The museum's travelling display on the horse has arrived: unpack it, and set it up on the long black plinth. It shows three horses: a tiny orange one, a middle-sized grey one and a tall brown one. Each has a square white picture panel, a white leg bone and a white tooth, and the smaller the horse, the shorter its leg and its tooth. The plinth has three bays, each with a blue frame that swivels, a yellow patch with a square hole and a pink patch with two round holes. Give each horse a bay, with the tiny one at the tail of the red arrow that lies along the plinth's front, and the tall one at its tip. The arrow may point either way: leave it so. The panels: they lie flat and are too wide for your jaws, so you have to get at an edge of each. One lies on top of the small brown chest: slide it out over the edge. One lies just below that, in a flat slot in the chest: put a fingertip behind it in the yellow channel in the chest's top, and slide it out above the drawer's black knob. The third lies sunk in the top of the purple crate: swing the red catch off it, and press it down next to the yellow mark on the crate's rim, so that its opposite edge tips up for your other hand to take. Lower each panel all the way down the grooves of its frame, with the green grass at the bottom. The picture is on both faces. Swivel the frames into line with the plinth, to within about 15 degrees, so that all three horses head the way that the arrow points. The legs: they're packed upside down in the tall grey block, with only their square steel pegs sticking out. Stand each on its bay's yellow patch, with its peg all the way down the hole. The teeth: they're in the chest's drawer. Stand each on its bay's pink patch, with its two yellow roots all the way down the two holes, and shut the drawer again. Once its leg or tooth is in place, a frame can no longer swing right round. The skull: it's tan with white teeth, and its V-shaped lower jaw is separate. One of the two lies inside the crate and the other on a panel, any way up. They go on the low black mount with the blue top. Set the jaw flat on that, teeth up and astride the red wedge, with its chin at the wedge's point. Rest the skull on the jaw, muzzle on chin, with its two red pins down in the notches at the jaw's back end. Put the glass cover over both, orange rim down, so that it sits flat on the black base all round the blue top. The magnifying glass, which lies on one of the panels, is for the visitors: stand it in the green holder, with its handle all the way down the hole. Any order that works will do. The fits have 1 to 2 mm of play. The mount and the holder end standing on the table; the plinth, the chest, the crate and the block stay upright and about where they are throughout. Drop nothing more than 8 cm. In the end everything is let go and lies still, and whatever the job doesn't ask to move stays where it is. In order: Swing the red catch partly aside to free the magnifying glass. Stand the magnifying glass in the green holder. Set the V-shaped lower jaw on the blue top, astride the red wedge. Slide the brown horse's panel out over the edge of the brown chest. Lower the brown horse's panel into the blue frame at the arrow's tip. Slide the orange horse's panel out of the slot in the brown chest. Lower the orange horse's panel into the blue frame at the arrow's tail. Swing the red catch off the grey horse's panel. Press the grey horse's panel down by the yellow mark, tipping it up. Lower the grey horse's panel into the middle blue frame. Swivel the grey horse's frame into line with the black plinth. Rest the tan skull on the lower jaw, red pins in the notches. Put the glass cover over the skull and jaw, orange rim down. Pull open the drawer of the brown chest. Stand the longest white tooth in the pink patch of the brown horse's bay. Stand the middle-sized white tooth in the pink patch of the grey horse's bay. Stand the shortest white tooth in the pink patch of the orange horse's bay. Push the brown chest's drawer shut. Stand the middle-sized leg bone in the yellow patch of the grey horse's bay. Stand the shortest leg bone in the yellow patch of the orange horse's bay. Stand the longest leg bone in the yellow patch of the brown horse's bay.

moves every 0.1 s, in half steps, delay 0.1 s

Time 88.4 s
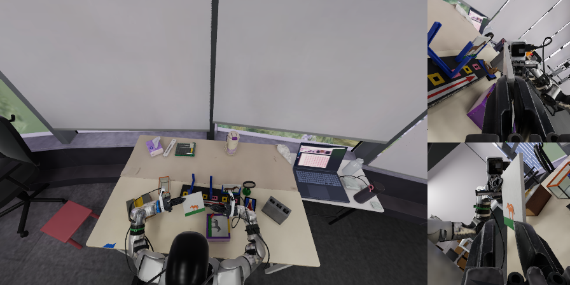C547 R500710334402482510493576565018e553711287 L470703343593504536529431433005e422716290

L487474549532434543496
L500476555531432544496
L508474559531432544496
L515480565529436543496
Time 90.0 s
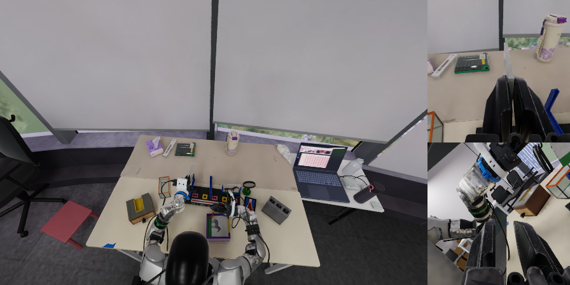C547 R501710334402482510493576565018e553711286 L472699373517513598598500482005e437716303

hold
hold
hold
L500502497
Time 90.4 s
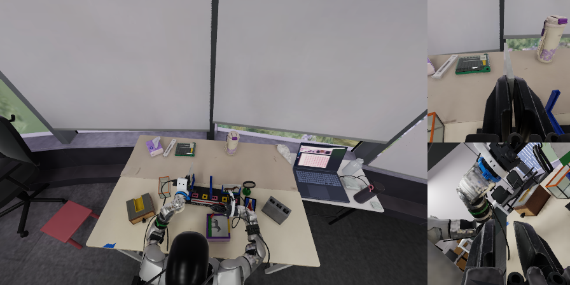C547 R501710334402482510493576565018e553711286 L472699373517512598599500483005e437716303

L498506493
L498510493
L500512494
L500512500
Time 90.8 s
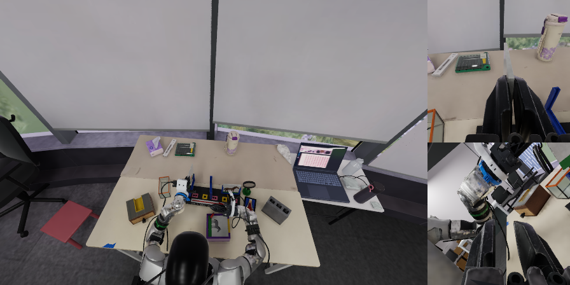C547 R501710334402482510493576565018e553711286 L472700372517512598599500483005e437717302

L500510503
L500512503503500500496
L499514502506500500496
L498514499508500499496
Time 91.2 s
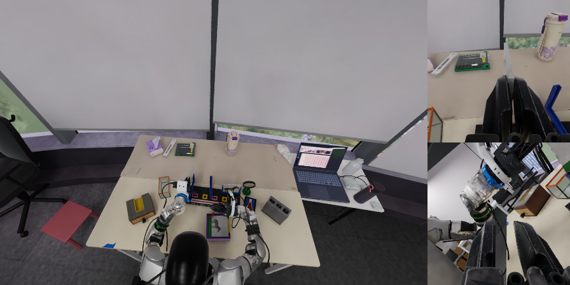C547 R501710334402482510493576565018e553711286 L472702372517511598599500483005e437719300

L498510496508500499496
L500506497
hold
hold
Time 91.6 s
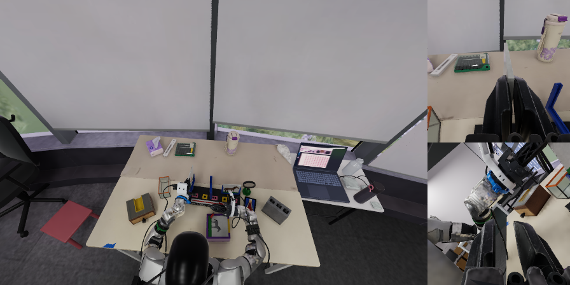C547 R501710334402482510493576565018e553711286 L472704372517508598599500483005e436720298

hold
hold
R500508497509498487500 L498506496506500500496
R501516496516494472500 L498514493510500498496
R502528491532486451500 L498518490513500498496
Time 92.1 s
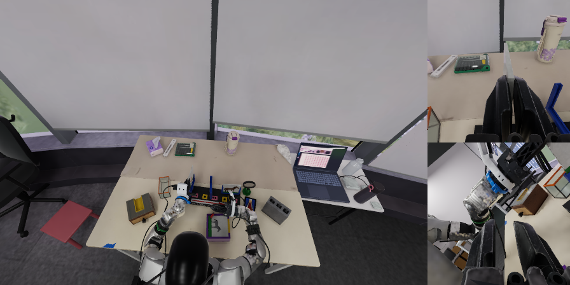C547 R501710334402484511495575566018e553711286 L472705372517506598599500483005e436721297

R503536487540482434500 L499520492513500498496
R505544485545480425493 L501532496508500499496
R505548485546480424493 L501548498
R506548487548480422492 L502554501
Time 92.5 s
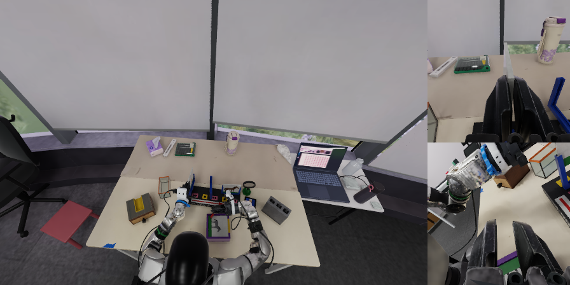C547 R503716332403524501514554583015e557703288 L472711370517500599599499483005e435724291

R509548489549480424495 L502556501
R511546491549480424495 L502544501
R511546491548480422500 L503534500
R512546492548482422500 L501516498
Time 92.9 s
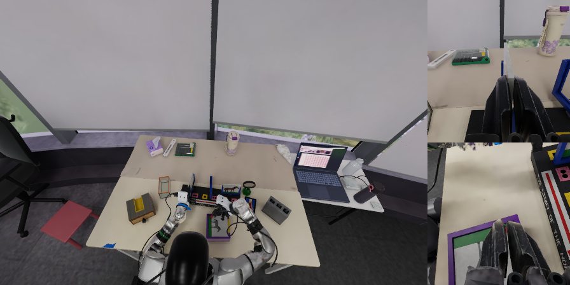C547 R504723330420560502519523595004e559697288 L472719370517500599599500483005e435726288

R514546493548484422500 L501510498
R514538496540488437500 L501504498500500500526
R514530499532490451500 L501502498500500500526
R510520501516496472500 L520506488499502502518
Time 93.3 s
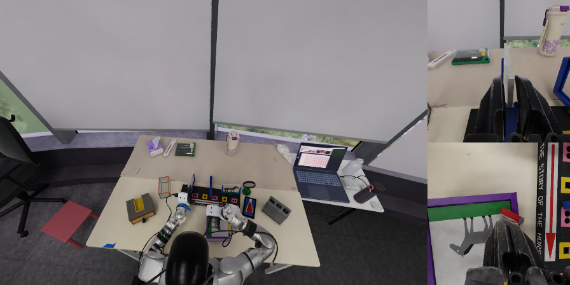C547 R506730328455588517509486599001e558692291 L472721370517499599599500483020e436726287

R507510504509500487500 L538508477497506500500
R505502507 L554506483499512502500
R502500507 L559504495499516502500
R502500507 L558504512499520502500
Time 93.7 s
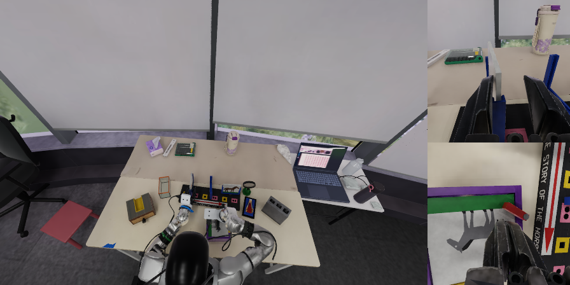C547 R507732327462590520505481598001e558691292 L478722368521499598598500479030e438727288

R502500507 L551502523500520500500
R500500506 L535502527500516500500
L525502526498512499500
L515502523498510499500
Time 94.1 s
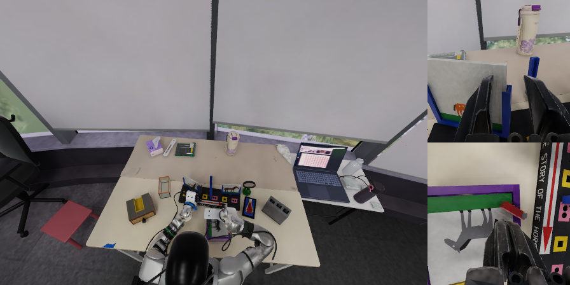C547 R507732328463590521506480598001e557691293 L485722372531499595595501469030e441726292

L510502522497508497500
L498494499
L490486475
L487480460
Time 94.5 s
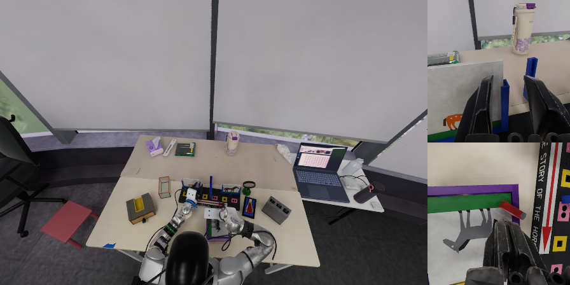C547 R507732328463590521506479598001e557691293 L487722373535500594594501465030e441725294

L487478460
L494484476
L498490490
hold
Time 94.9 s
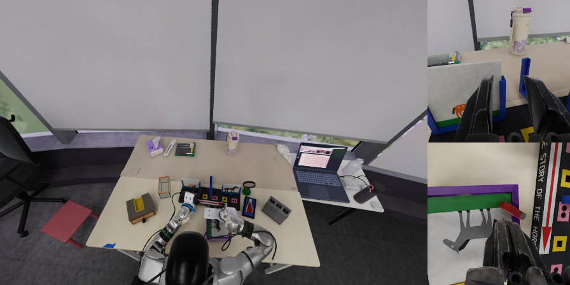C547 R507732328463590521506479598001e557691293 L485719368536499593593501464030e437726290

hold
hold
hold
hold
hold
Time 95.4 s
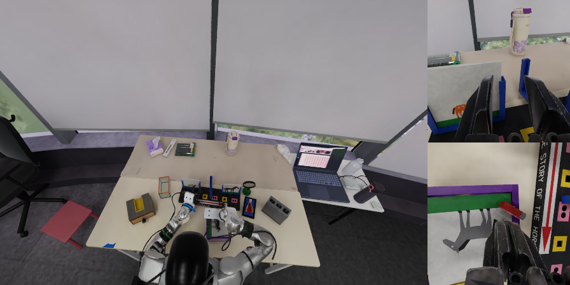C547 R507732328463590521506479598001e557691293 L485719368536499593593500464030e437726290

hold
R500516500
R499532502
R484528507
R473514514
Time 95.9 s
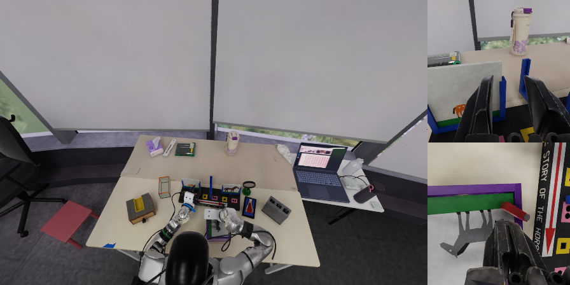C547 R506735329463590522506479598001e557693293 L485719368536499593593500464030e437726290

R472504521 L505502488512506508500
R478502526 L508504475523512517500
R490480515501498498500 L519506456542524531500
R500460500501494498500 L527506444553532540500
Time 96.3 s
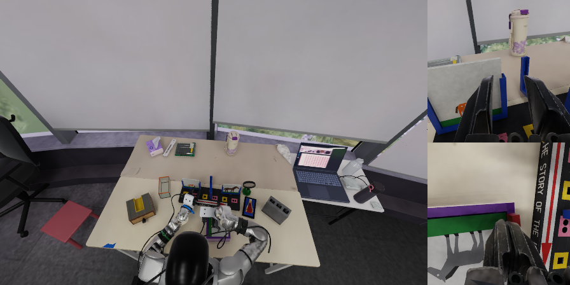C547 R501736332463590521505479598000e553693297 L484720365539494592592508461030e435725288

R522458487506470490500 L530508434558538549500
R530466473506444484500 L533510428557540554500
R537480469509426477500 L534512426551540557496
R535488465509418477500 L532516425547540559500
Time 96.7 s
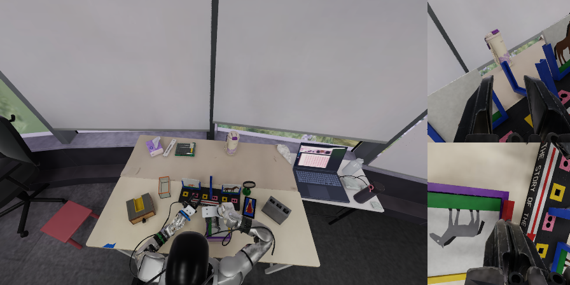C547 R506729330465592518484475596000e556686295 L488721355561481577574548453029e428723286

R540500466511418475500 L530518428545538562495
R541506467511418475500e519498469 L530518428545536562500
R543518468511418475500e514506475 L528516430544534566495
R545524472512420476500 L527518431542532568500
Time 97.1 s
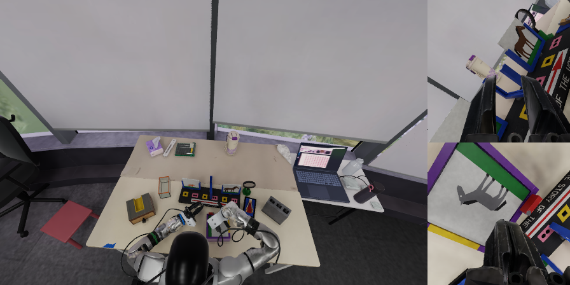C547 R512728325471595510443475578000e560683289 L492724344580488559543579456024e422719286

R544528477511424478500 L523518433541528569500
R542536475508430478500 L520518436541524569500
R531542479505454485500 L519518437541520569500
R517544486501476493500 L518518442541516569500
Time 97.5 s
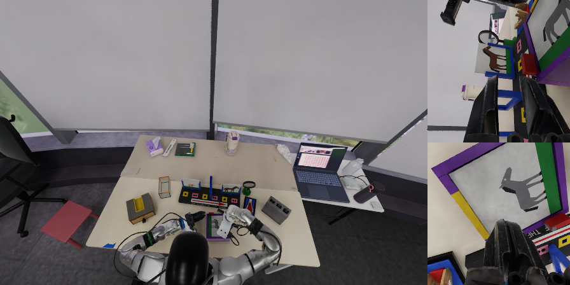C547 R519733322481598506412480542000e561684287 L496727331590512542499597475021e417713287

R506536492498492499500 L513514454533512557500
R501530496 L509512465526508546500
R501518496 L501510483515502526500
R500508494 L500506494508500512500
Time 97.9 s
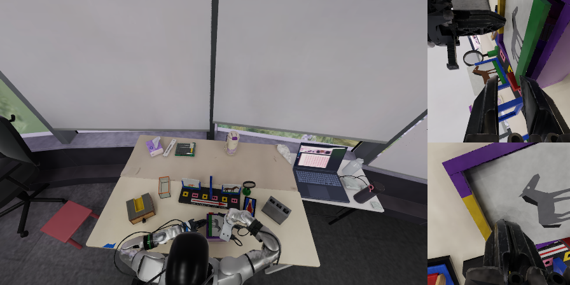C547 R522740321484598506407482532000e562686287 L499730321585537538461592498021e416712288

R500504494 L497504500
R500504494 L497504500
R500504494
R500502494 L499504502
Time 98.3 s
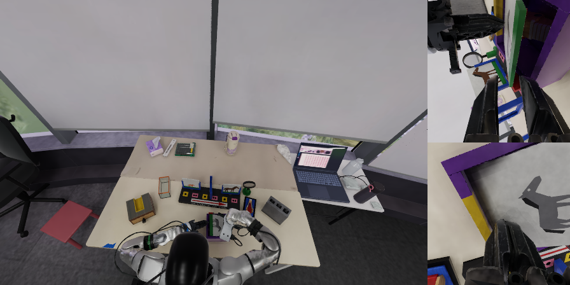C547 R522740321484598506407482532000e561686287 L499730321584538539459591500021e416712288

R500502494 L499504502
R498502496 L499504502
hold
hold
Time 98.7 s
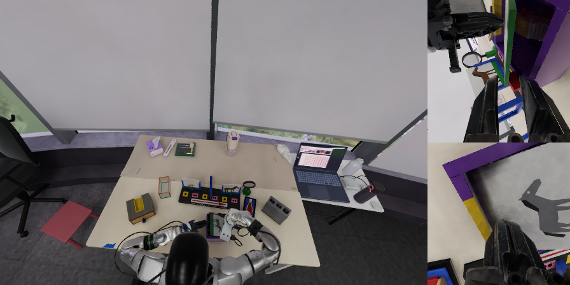C547 R522740320483598506407483533000e562686287 L499730321583539540458591500021e417712288

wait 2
L513504506500500503504
L528510513500500506505
L535514517
L531520519
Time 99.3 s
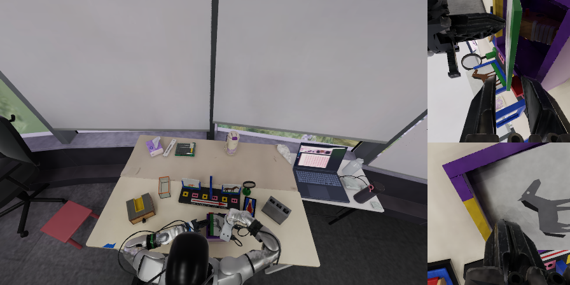C547 R522740320483598505407482533000e562686287 L502731322583539539457590500025e419714290

L525518516
L521516515
L512508510
L505504507
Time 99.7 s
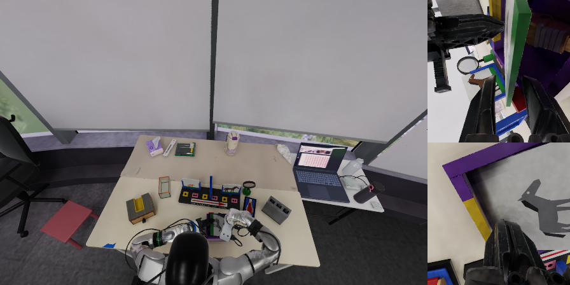C547 R522740320483598505407482533000e562686287 L507734325582541539456590499025e424717293

L502498501500500500475
L502496501501500498475
L502494501501500498489
hold
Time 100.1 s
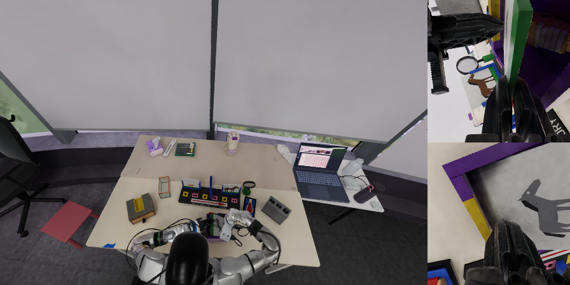C547 R522740320483598505407482533000e562686286 L508734325582541540456590500005e425717293

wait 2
R508474499
R515448497
R554428499
R585422499
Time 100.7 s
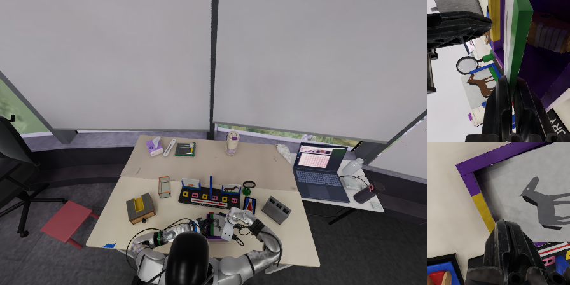C547 R524736320483599504407483533000e562684285 L508734325582541540456590500005e425717294

R567434502484514518500 L490476499
R523444504468524538500 L482454500
R485458505455536553500 L468430504505498488496
R472464505451542558500 L461416509512494476496
